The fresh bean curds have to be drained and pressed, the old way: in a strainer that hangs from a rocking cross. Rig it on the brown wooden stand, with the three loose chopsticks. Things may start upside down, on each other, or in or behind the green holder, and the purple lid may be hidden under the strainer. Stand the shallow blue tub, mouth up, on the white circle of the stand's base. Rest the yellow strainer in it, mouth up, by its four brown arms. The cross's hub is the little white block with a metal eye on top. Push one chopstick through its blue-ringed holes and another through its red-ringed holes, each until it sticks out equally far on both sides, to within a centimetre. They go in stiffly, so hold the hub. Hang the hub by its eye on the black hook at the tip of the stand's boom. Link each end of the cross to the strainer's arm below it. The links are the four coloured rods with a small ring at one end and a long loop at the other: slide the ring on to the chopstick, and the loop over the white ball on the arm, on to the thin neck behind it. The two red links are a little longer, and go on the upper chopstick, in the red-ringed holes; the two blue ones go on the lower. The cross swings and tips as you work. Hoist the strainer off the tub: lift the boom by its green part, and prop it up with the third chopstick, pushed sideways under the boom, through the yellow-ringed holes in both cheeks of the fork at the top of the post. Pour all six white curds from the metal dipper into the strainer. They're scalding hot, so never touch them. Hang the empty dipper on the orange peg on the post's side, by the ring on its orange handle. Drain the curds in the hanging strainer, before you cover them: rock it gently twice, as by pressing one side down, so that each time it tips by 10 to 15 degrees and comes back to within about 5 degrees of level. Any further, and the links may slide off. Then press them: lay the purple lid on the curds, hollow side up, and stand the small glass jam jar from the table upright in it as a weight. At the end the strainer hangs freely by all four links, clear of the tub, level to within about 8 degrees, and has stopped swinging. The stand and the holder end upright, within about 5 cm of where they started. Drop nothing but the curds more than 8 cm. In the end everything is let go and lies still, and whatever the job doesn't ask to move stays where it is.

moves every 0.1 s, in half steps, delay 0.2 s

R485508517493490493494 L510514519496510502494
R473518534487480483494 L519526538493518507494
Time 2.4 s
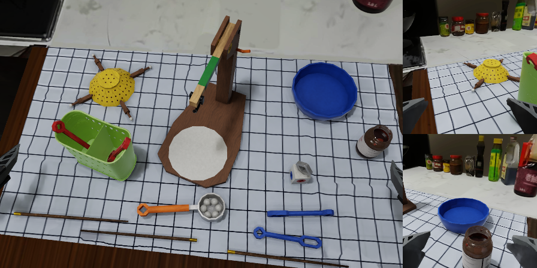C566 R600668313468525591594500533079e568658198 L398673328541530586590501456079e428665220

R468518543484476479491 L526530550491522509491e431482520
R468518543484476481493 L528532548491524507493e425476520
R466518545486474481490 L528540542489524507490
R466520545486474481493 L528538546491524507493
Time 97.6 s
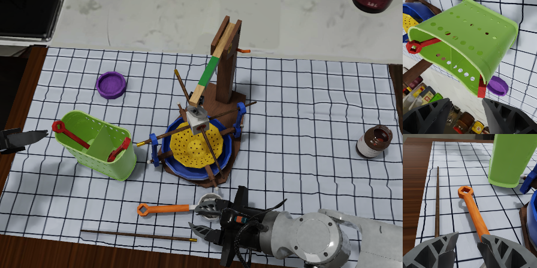C566 R494691289419553525526494596025e610619242 L423661325560563550421558520030e375577225

R491506491498492496500 L490504501487484489500
R491510487496490494500 L498502500481478484500
R491510489496490494500 L500504498481480486500
R491506493498494496500 L500502498485484487500
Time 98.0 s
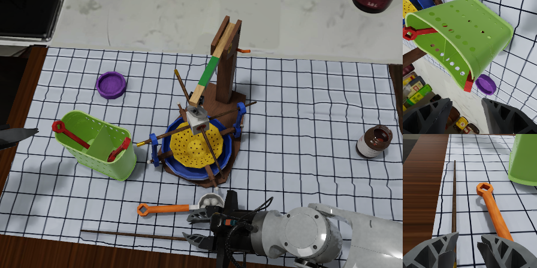C566 R491693285420557516517497598025e608621245 L419661325558563552425565505029e375577225

R493508493498496496500 L502502498487488489500
R493506491498494496500 L500502498487490491500
R495506492498494496500 L500500500489490491500
R496506494500494498500 L500498502489488491500
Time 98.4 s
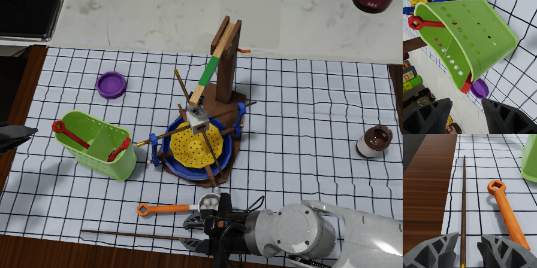C566 R489695283421560511513499599025e607623247 L419662325558563552431572488029e375577225

R496506494500496498500 L500500500491490491500
R498504498 L500500500470466472500
L498500500448444454500
L502500498463464469500e503482512
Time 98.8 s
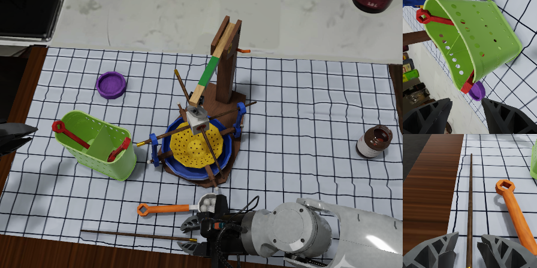C566 R488695281421561507509500600025e606623248 L419662325558563552442576473029e376576225

L502500498463462467500e505480514
L498502498448444456500
L500504498466464473500
L504502498463462467500
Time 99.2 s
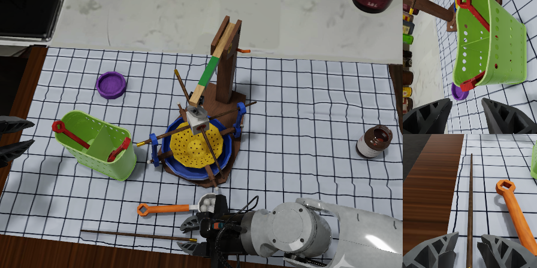C566 R488696281421561507509500600025e606623249 L419661325558562552483572433029e376574227

L502500500444442451500
L500502498437436447500
L498500500439434447500
L498500500439436447500
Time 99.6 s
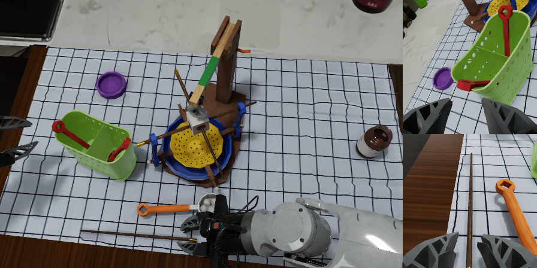C566 R488696281421561507509500600025e606623249 L419662325559563551533540414029e377572228

L500500500439436447500
L500500502439434447500
L502498500441436447500
L502498500467464471500
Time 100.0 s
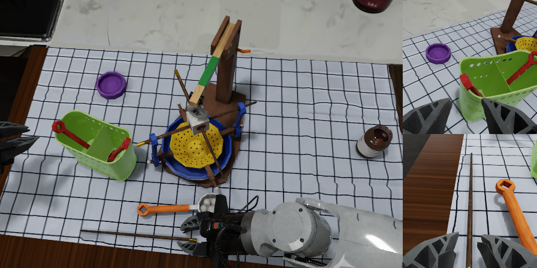C566 R488696281421561507509500600025e606623249 L419662325558563552577479439029e377572228

L500500500494494495500
hold
hold
hold
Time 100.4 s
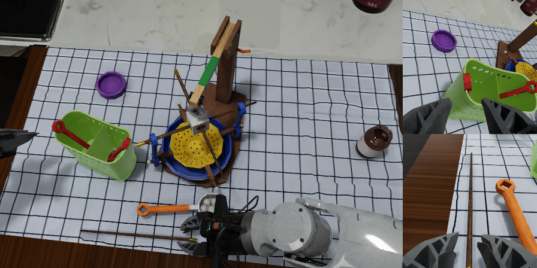C566 R488696281421561507509500600025e605624249 L419662325558563552581454464029e377572228

hold
R482512502 L511510511500492500500
R466522503 L522520518500484500500
R472516498 L525514510502490498500
R478516498 L521512506500494500500
R476518500 L517514509500490500500
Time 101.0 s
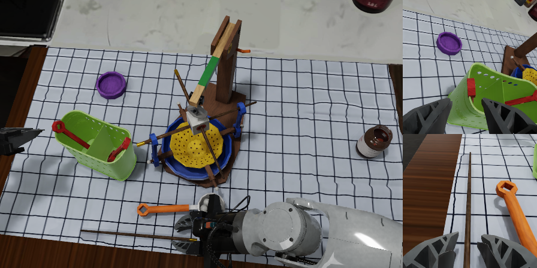C566 R485698282421561508509499600025e603627251 L421664327554563556584455469029e376574229

R476516498 L523512508502492500500
R482512500 L518510504500494500500
R490508499 L512506503
R492506499 L510506505
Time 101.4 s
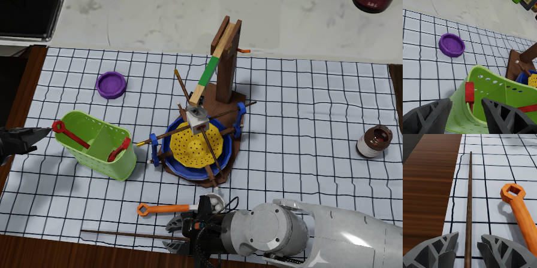C566 R480701282421561508509499600025e600630254 L423667329550563559586456474029e375576230

R490508499 L509506507
R490508499 L507506507
R492508499 L504506506
R492508499 L504508506
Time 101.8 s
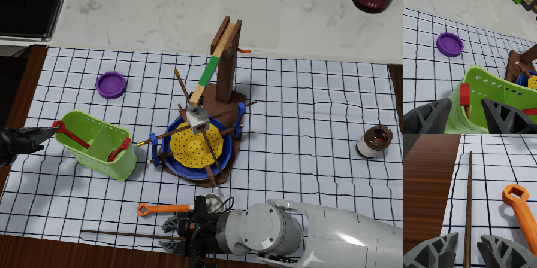C566 R478702283421561508509499600025e598632255 L426668330550563560586455475029e375578231

R492508499 L505508508
R494506497 L502506504
R498502498
R500500498498500500476 L498502500500500500471
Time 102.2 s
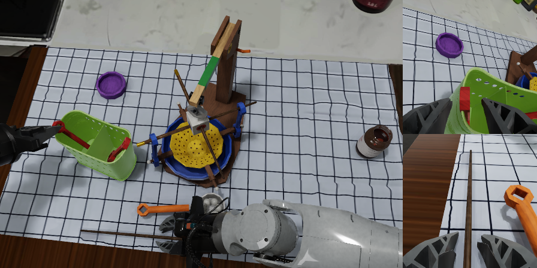C566 R477704283421561508509499600025e597633256 L427669331550563560586455475029e374580232

R500500498498500500476 L498502500500500500471
R500500500500500500491 L500502500500500500486
L500500500500500500492
L500500498500500500492
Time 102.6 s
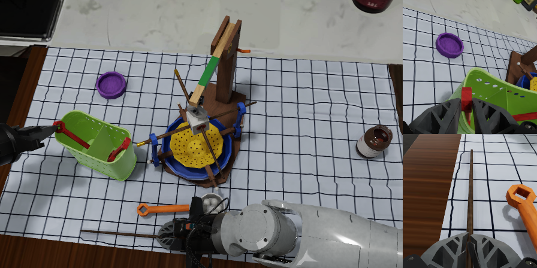C566 R477704283421561507509500600005e597633256 L426669332550563560586455475009e374579232

L500500498500500500492
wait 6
R504456500 L496454502
R506410499 L490408503
R518416504504500506496 L489396511
R528448504509502507496 L493414509
R538468503508504505496 L495422506
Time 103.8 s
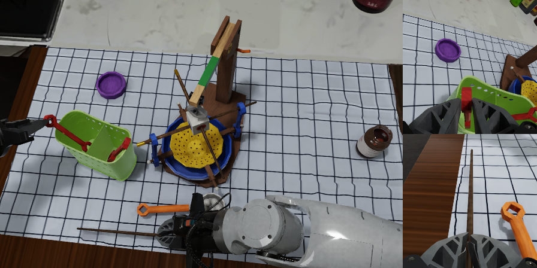C566 R477694282421561507509500600005e600629255 L425659331550564559586455476009e376574228

R524478502504502504496 L497446506
R524482502504502504496 L497446508
R528474502506502505496e523480462 L496434504
R536472501506502505496 L493420509e518470480
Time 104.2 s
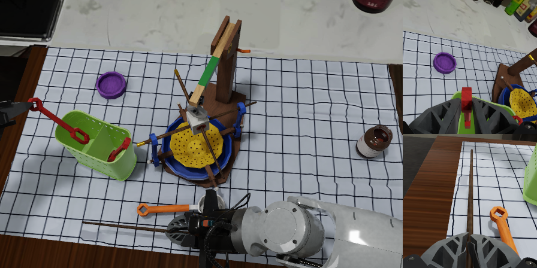C566 R483687283419557511511496599005e605624249 L424646332550563559586455475009e379569223

R522482498 L493448509e513478489
R532478499504504506496 L518468519506510505492
R544462500507504509496 L546470526507520507492
R556460501509504507496 L559472533509524509492
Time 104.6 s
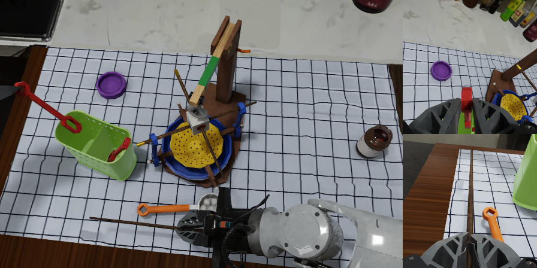C566 R488682283417553515512492599005e609619242 L424635333550563559586456473009e380565221

R554458503511504507496 L559482535511524509492
R555460505511506507496 L561492535511524509492
R555460509511506507496 L561494535511524509492
R555462511513506507496 L561498533511524507492
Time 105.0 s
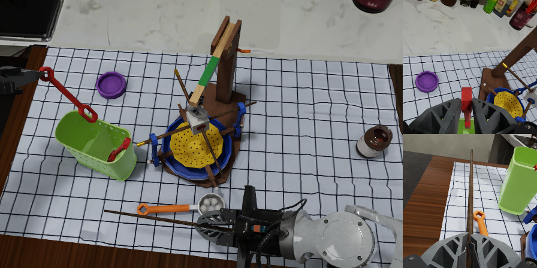C566 R498673283414546520515486598005e614609232 L435631339555564554583465457009e376574230

R555462513513506507496 L561502535511524507492
R556464515515506507496 L561508535508524505492
R556464521514508505496 L563504535510522503492
R557468529514510503496 L563502535510522501492
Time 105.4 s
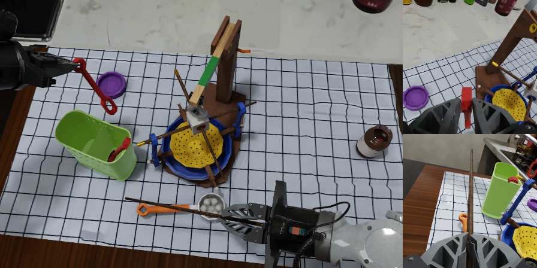C566 R509665285412538527520478596005e616599222 L447634345559566547576475440009e374596243

R555468533516510505496 L559514533508522505492
R554472540518510502496 L555526531509522507492
R554476542518512500496 L557528527509522507492
R552474544520512498496 L553532528507520507492
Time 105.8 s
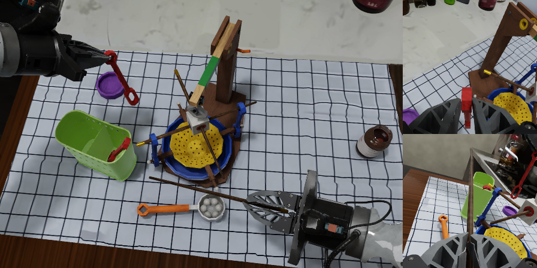C566 R519658291412531536526468591005e615592215 L459638351563566541566483426009e380615258

R552476544518510496496 L553534528506520505492e524496550
R550476544518510494496 L548538526506520505492e524492546
R550476546519512492496e498482496 L544542526505518510492
R548476546519512490496e498482496 L546544524505518508492
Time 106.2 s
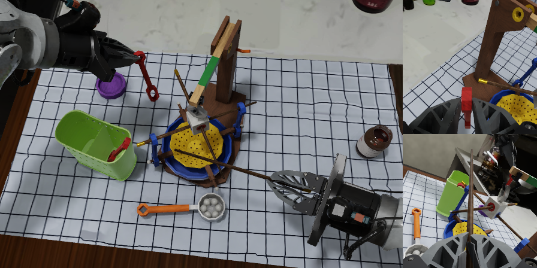C566 R529653300415526546532456584005e615589212 L470645356566567535554491416009e385618268

R546484542515512489496 L546542524506518505492
R546482544515512489496 L542544525507516507492
R548478548515512487496 L544544526507518507492
R548476550515512483496 L527526516502510504492
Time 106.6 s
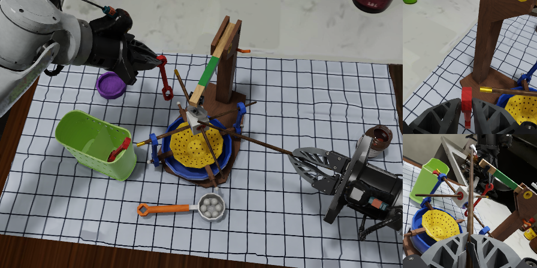C566 R539648309421525557536444574005e614587211 L479655361566569529542498409009e392619277

R546476548514512481496 L507506507
R546474548514512481496 L498496504
R548476548514512479496 L500496504
R544476544512512479496 L500496504e496486502
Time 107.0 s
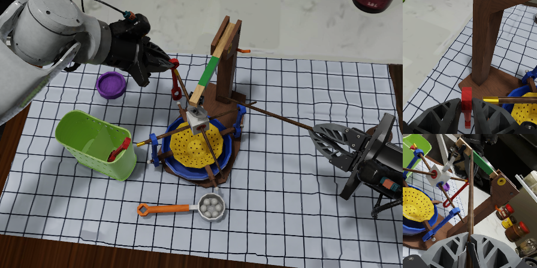C566 R548644319430528565534432565005e614586211 L484660363566570526536501407009e396620281

R535478537509510483496 L500496502e496486502
R529482530507506485496 L496500502
R517490517503504492496
R511492513503504494496
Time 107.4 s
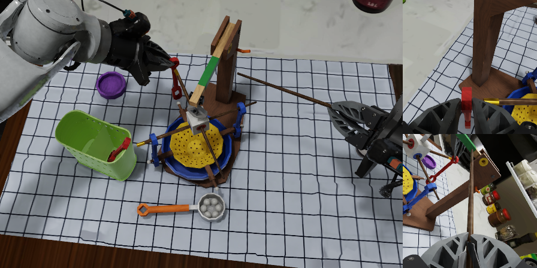C566 R556641327439532573528424558005e614586210 L484659364566570526537501407009e396618281

R513492515503504494496
R511490515503502494496
R511492513503502494496
R509492509504502496496
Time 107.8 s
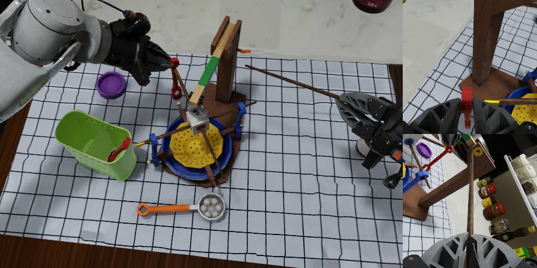C566 R559639330443534575526421555005e614587210 L484659363566570526537501407009e396618281

R507494509502502496496
R509494509502502496496
R507494509504502496496
R507496507 Le496488502
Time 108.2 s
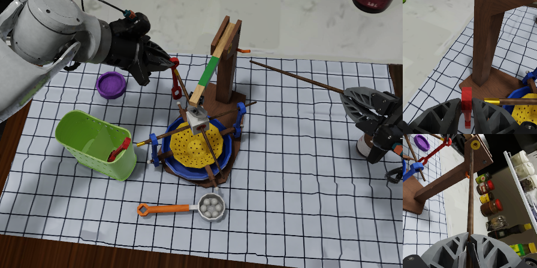C566 R561638332446535576524419554005e614587211 L484659364566570526537501407009e396618281

R502496504 Le496488502
R502496502
hold
hold
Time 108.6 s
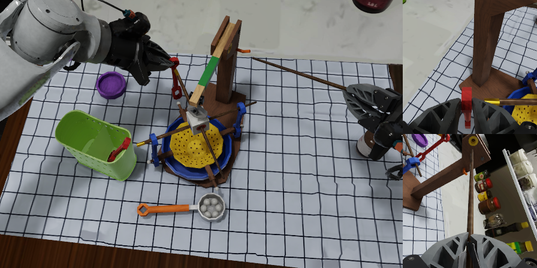C566 R562638333447535577523418553005e614587211 L484659364566570527537501407009e395617282

hold
L501498492500500504492
L501496484503500510492
L505496486503500508492
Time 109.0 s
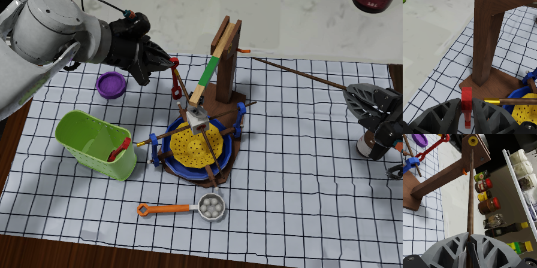C566 R562638333447535577523418553005e614587211 L484659363565571527537501407009e395617282

L503498494
L503500494
L505500490
L507500485
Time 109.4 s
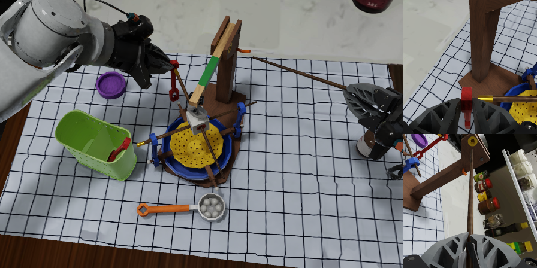C566 R562638333447535577523418553005e614587211 L484659362562573528537503407009e395616281

L507500483
L507500485
L507500485
L507500485e492490495
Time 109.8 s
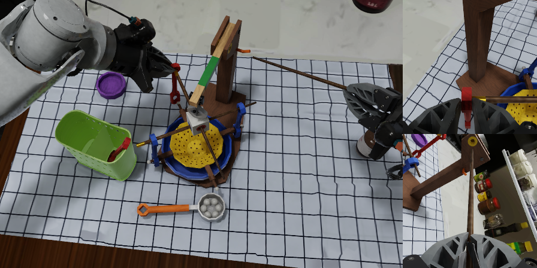C566 R562638333447535577523418553005e614587211 L485659360562573528537504407009e394616280

L507500483e492488495
L507500485
L507498485
L506500481504502500492
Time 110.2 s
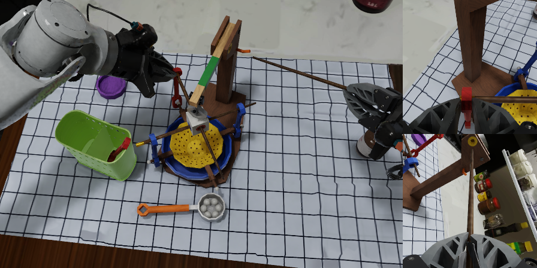C566 R562638333447535577523418553005e614587211 L486659357562573528538503407009e393615279

L508502481506502501492
L509502483
L507500485
L505500488502500500492e492488495
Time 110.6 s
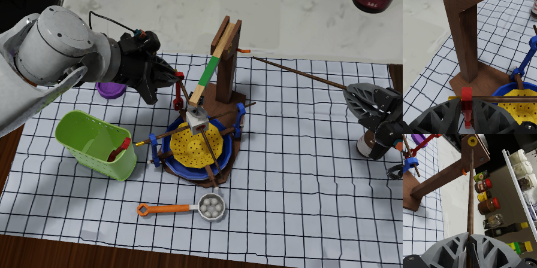C566 R562638333447535577523418553005e614587211 L487659354562573530537506407009e391615278

L505500486504500502492e492486495
L505500488
L505502492
L502504496
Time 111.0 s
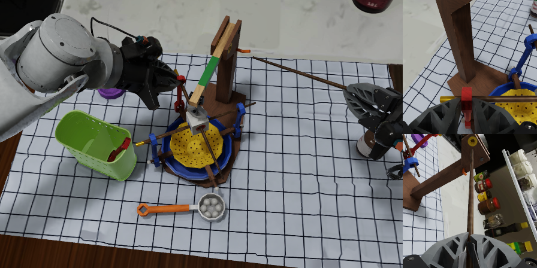C566 R562638333447535577523418553005e614587211 L488659352561573531537508408009e390614277

L502504496
L502502498
L502502496
L502502496
L502502496
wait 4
L500502500502500500524
L500504500502500500524
L500504500500500500517
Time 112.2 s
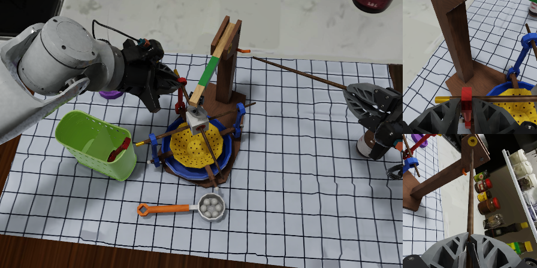C566 R562638333447535577523418553005e614587211 L488659351561572531537509407012e390614277

hold
hold
hold
L475474488500502502500
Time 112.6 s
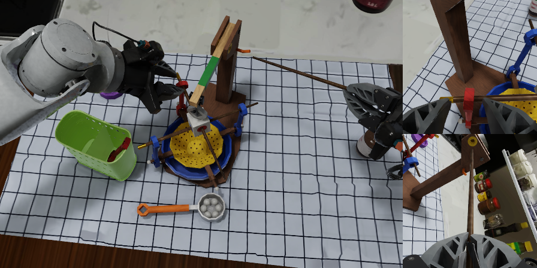C566 R562638333447535577523418553005e614587211 L488660351562572531537509407031e389614276

L452448474499504506500
L454452474502508518500
L470474472502516526500
L481494469498518528500
L482498475497518530500
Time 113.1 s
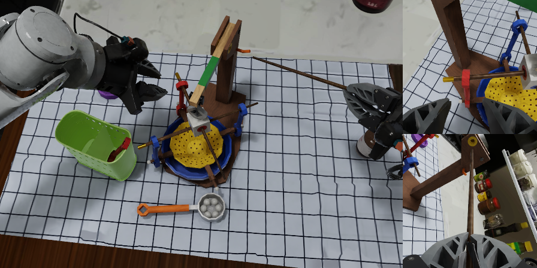C566 R562638333447535577523418553005e614587211 L480654346556578527531511405031e386609274

L488500475497520530500
L484500479499518530500
L484502477499516532500e518448525
L484502477499518532500e520446526
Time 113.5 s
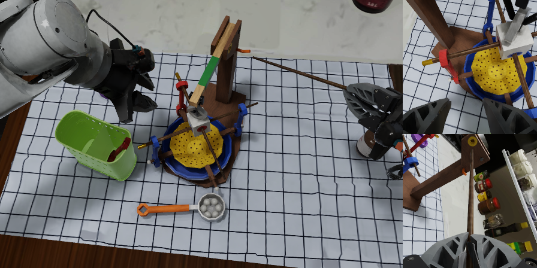C566 R562638333447535577523418553005e614587211 L476655339540590518514513402031e389602278

L484502477499520532500
L484502475497518530500
L484502475497518530505
L484502477499518532505
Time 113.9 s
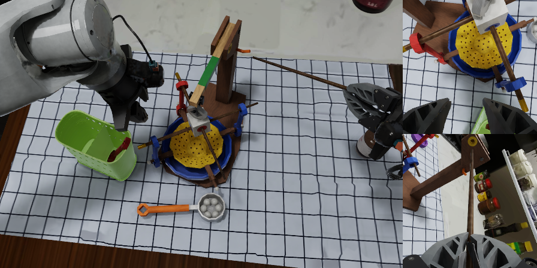C566 R562638333447535577523418553005e614587211 L473656334520597511498512401031e393592284

L484502477499518532500
L484504475499518530500
L484504477498516528500e541434515
L488502481498514524500e543434510
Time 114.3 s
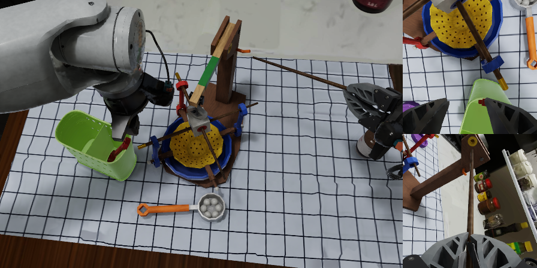C566 R562638333447535577523418553005e614587211 L469658328499600507483507402035e400583288

L485498489500512522500
L491498493499506512500
L494498495501506510500
L493500493501508510500e526460500
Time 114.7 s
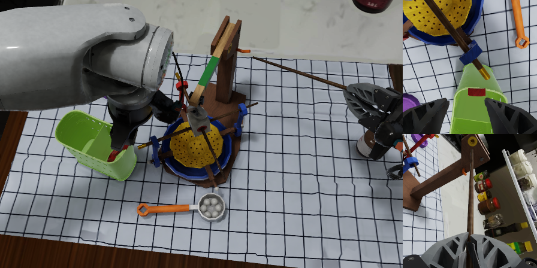C566 R562638333447535577523418553005e614587211 L467658325484599506474502404035e407573291

L495500490499508512500e532454499
L490496495501506514500
L493498493501506512500
L496500494501506508500
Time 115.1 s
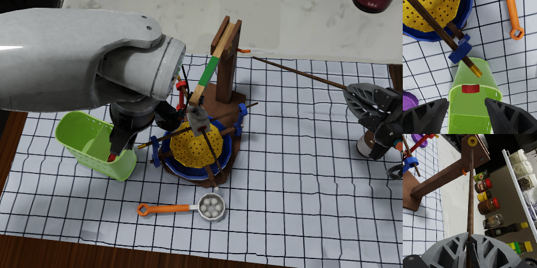C566 R562638333447535577523418553005e614587211 L465659323477597506469499405035e412568291

Le520474496
Le514476495
L496494504
hold
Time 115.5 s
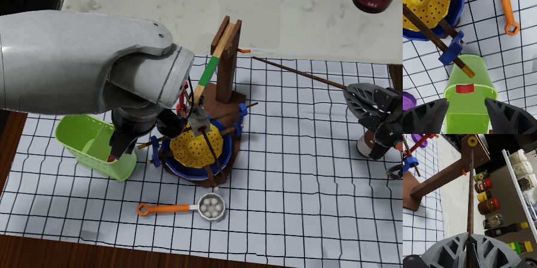C566 R562638333447535577523418553005e614587211 L465659321473596507466497406035e415565291

hold
hold
hold
hold
